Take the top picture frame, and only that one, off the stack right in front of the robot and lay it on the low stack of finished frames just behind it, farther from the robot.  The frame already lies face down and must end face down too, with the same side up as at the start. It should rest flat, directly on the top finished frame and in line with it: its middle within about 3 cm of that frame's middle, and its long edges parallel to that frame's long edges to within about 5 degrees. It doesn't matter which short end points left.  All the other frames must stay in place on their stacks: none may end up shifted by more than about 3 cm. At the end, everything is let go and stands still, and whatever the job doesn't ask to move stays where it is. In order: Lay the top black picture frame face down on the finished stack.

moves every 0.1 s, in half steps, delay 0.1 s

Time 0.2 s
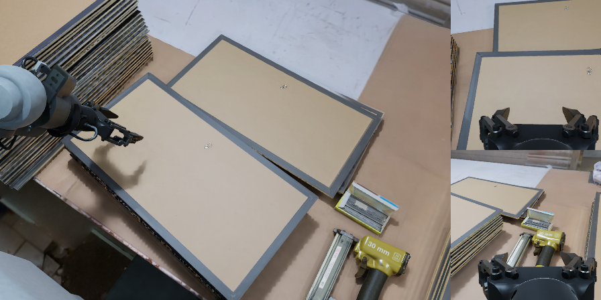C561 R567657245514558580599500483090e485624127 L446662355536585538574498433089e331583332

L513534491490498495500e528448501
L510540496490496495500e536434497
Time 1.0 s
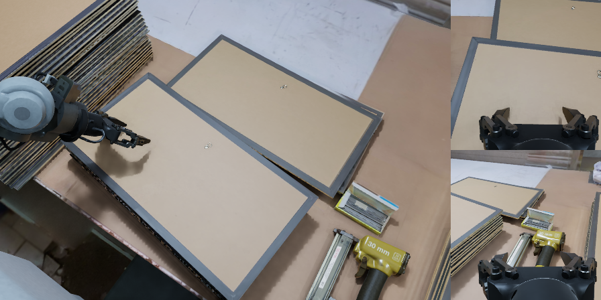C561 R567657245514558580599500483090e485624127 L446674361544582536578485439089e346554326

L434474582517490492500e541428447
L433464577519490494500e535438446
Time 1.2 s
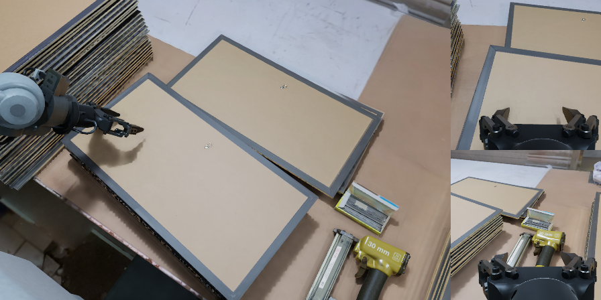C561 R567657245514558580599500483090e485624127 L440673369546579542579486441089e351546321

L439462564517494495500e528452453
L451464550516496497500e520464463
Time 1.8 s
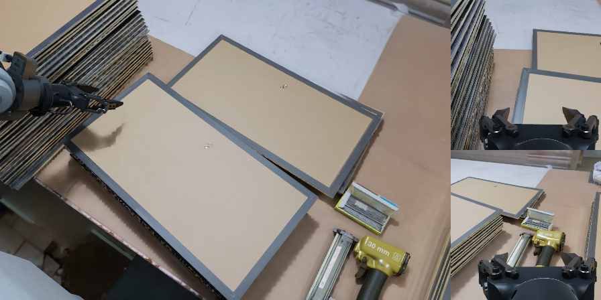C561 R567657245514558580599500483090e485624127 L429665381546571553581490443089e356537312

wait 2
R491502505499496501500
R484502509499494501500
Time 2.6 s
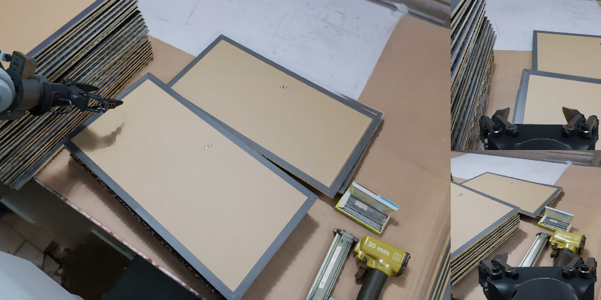C561 R556658252500561579600503498090e491615127 L429665381546571553581490443089e356537312

R382534566487456509500e593446519 L500514500
R382540566487456509500e606444531 L500522500
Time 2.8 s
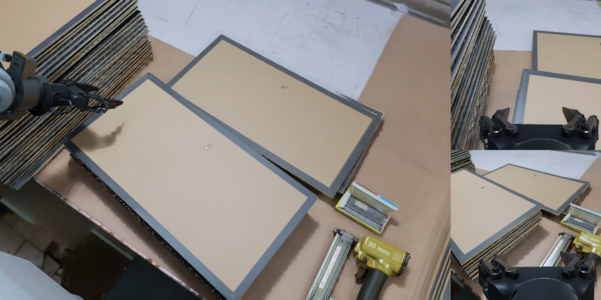C561 R545661258487564576599506511090e498611128 L429665381546571553581490443089e356537312

R379554564485456511500 L499530501
R378558565485456511500 L500536503
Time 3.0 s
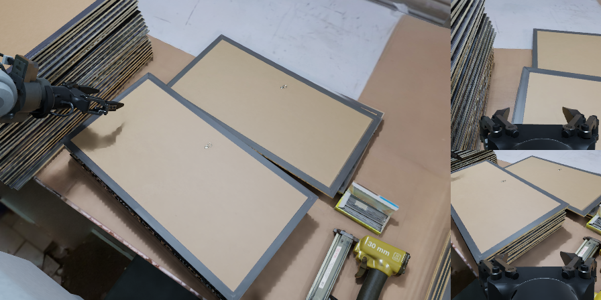C561 R534665264475567570596510525090e509606131 L429668381546571553581490443089e357538314

R394552556490462509500 L499536501499500499500
R408546548491466508500e607488568 L500532500
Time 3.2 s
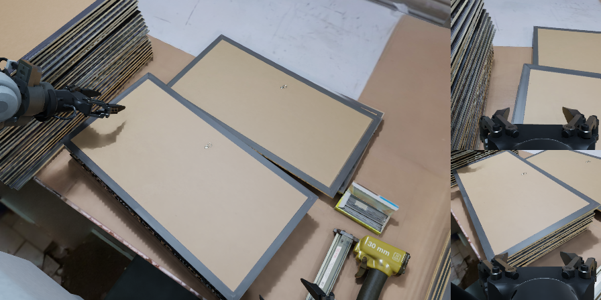C561 R524670270464569563592514537090e520605137 L429671381547571553581490443089e357540318

R442530528494480505500e571484549 L499520501
R467518514496488504500 L499512501
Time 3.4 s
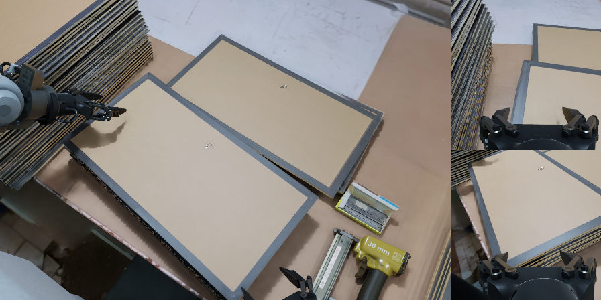C561 R516674274457570557587517545090e529604142 L429674381547571553581489443089e357542320

R487508504 L500504503
R496502501
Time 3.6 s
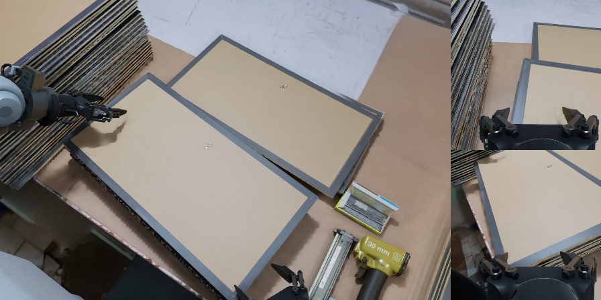C561 R514675275454570555586519548090e532603145 L429674381547571553581489443089e358542321

hold
hold
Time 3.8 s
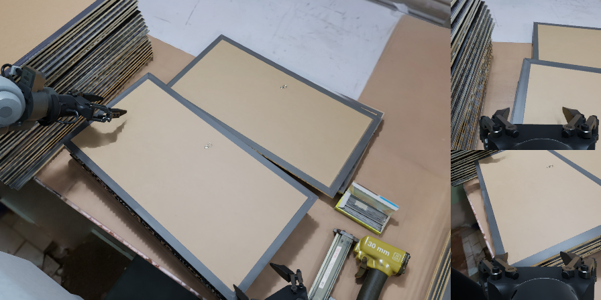C561 R513675275454570555585519548090e533603145 L429675381547571553581489443089e358542321

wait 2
R500508500 L500506500
R500514500 L500514500
R500522500 L501522499
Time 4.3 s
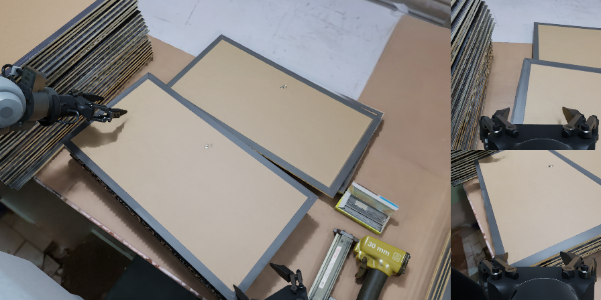C561 R514676275454570555585519548090e533603145 L429675381547571553581489443089e358543322

R500526500 L501526499501500501500
R497522500 L503522497
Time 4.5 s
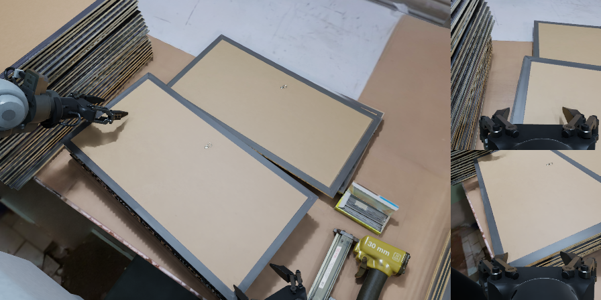C561 R514678276454570555586519548090e534603146 L429678381547571553581489443089e358544324

R496516501 L503516494
R496512504e508486509 L504510496
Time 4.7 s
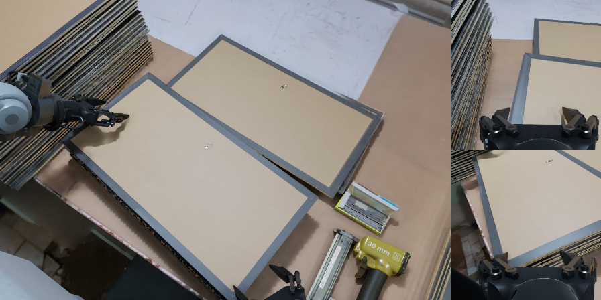C561 R513680276454570555586519548090e534603146 L429680381546571553581490443089e359546326

R496508504e508486509 L504508496
R493508501 L504506496
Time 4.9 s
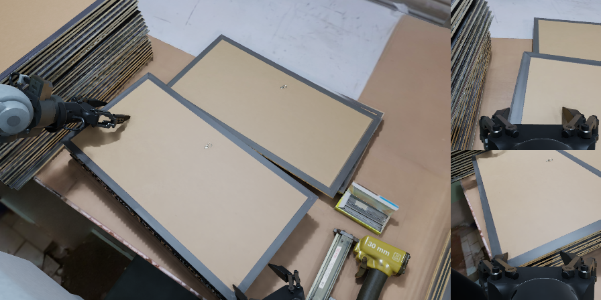C561 R513681276454570555586518548090e535602147 L429680381546571553581490443089e360546326

R494504503 L504504496
R493502504 L505504493
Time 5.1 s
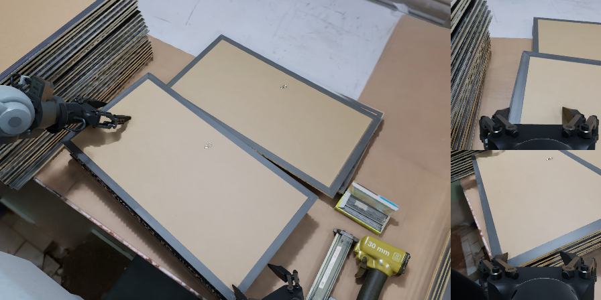C561 R513681276454570555586519548090e535601147 L430681381546571553581490443089e360547327

R490504504 L508504490
R486502502 L509504483497502497500
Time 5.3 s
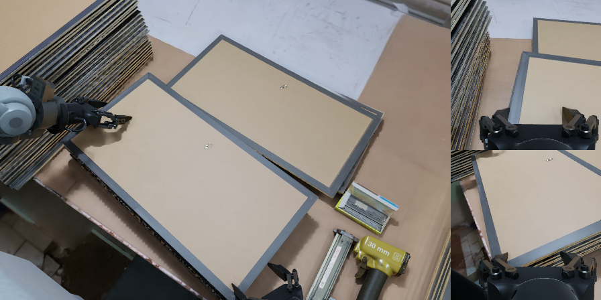C561 R513681277454570555586518548090e536601148 L431681381546570554581490443089e360547328

R483500502499498501500 L512504478494504497500
R482498501501496501500 L515502475493506495500
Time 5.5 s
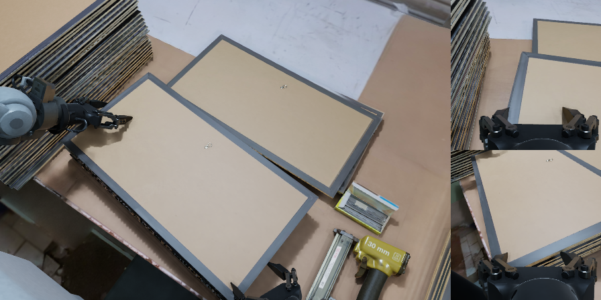C561 R512681277454570555586518548090e536601148 L431681381547570554581490443090e360547328

R479494503 L518502473493506495500
R479488503 L520494474493506493500
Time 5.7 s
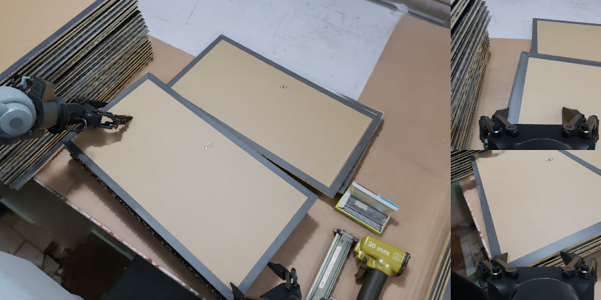C561 R512681277454570555586519548090e536601148 L431681381547570554581489443090e360547328

R477480502503494503500e503490503 L521488473493506493500
R479470503503494503500e500488500 L520478474495506494500
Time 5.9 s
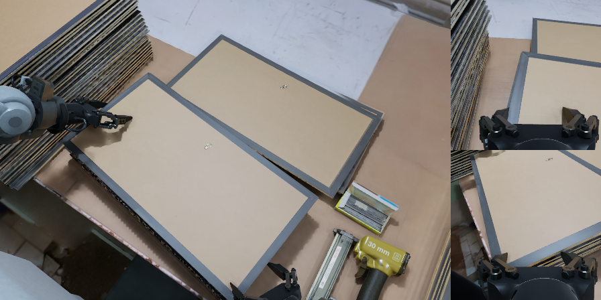C561 R512681277455570555586518548091e536601148 L431680380548570553581488443090e359547327

R477462505504496504500 L520470477496506496500
R477462505504496504500 L521468478496508496500
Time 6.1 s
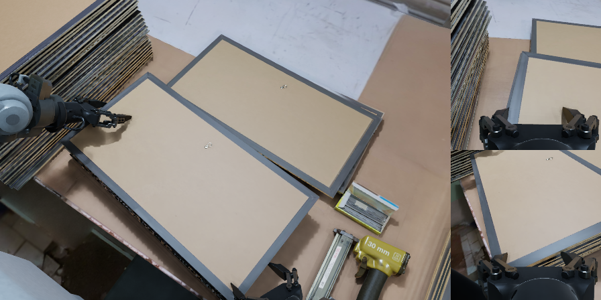C561 R513679277454571554586519548091e536600148 L431678380548570552581487443090e357546325

R474462504506494503500 L518472478497506494500
R477466507504494502500 L517478480499506496500
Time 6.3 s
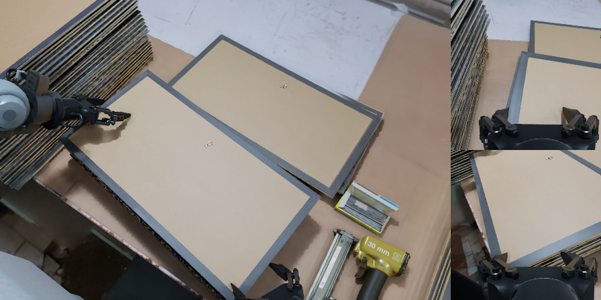C561 R512677276454571554586519548091e535600147 L431676380549570552581486443090e357544323

R476470506504496502500 L517484480497506497500
R477478507506496503500 L518490481497506497500
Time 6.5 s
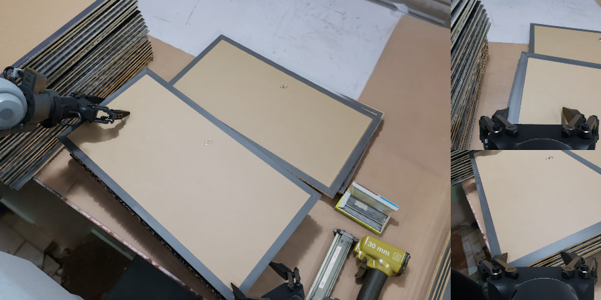C561 R512676276454571554586519548091e535600147 L431674380549570552581486443090e356543321

R477482507506494503500e501492501 L518496481497506497500
R477484507506494503500e504492504 L518498478496506496500
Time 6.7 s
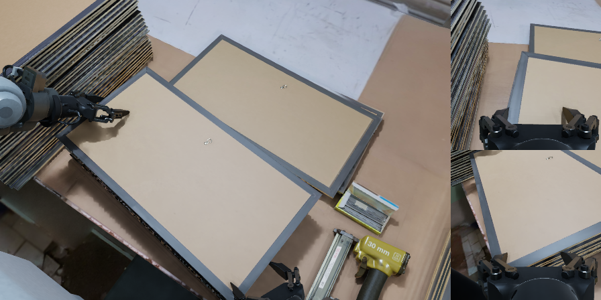C561 R512675276455571554586519547091e534600147 L431674380549570552581486443090e356543321

R476486506504496504500 L518498478496506496500
R476488506504496504500 L519496480497506497500
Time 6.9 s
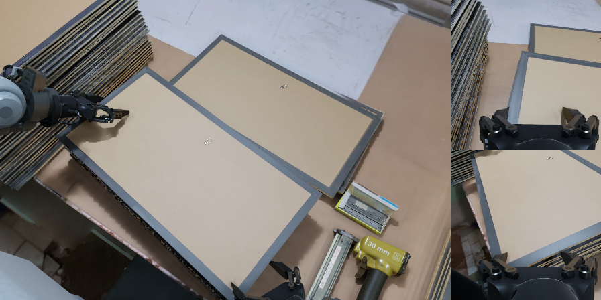C561 R512675277455571554586518548091e534599147 L431674380549570552581486443090e356543321

R476486506504496504500 L519496480497506497500
R477486505504494504500 L519496480497506497500
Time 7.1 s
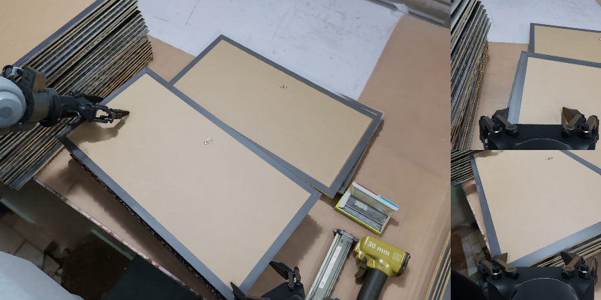C561 R512675277455571554586519548091e534599147 L431674380549571552581486443090e356543321

R477486505506494503500 L519496480499506496500
R477488507504496502500 L519496480499506496500
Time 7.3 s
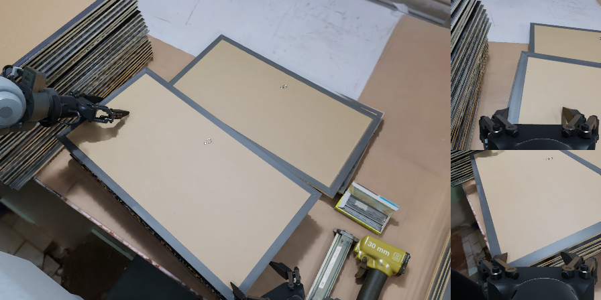C561 R512675276454570554586519548091e534599147 L431674380549570552581486443090e356543321

R478488506504496502500 L519498480497506497500
R474488504503494503500 L517498480496504496500
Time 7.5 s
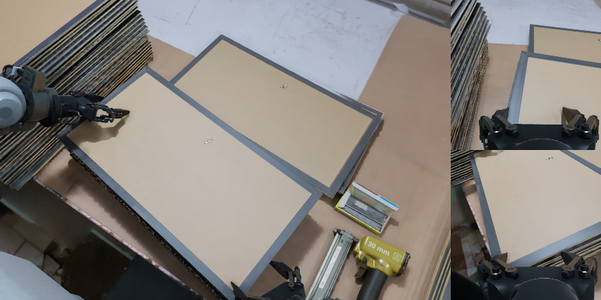C561 R513675277455571555586518547091e534599147 L431673380549570552581486442090e356543321

R476486506504494504500 L517498480496504496500
R476488506504494504500 L518498481497506497500
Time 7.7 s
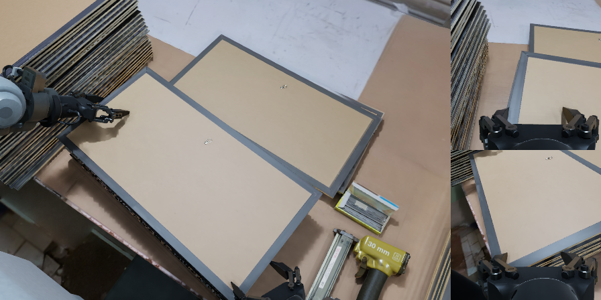C561 R513675277455571554586518547091e534599147 L431674380549570552581486443090e356543321

R476488506504494504500 L518496481497506497500
R476488506504494504500 L518496481497506497500
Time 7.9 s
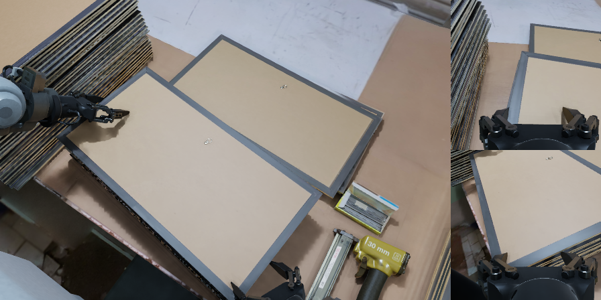C561 R513675277455571554586519548091e534599147 L431674380549570552581486443090e356543321

R476488506506496503500 L518496481497506497500
R476488506506496503500 L518496481497506497500
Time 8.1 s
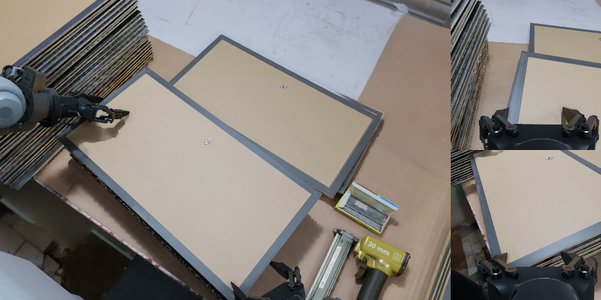C561 R513675277455571554586519548091e535599147 L431674380549570552581486443090e356543321

R474486504504494504500 L518496481497506497500
R476486506503494503500 L519496483499506496500
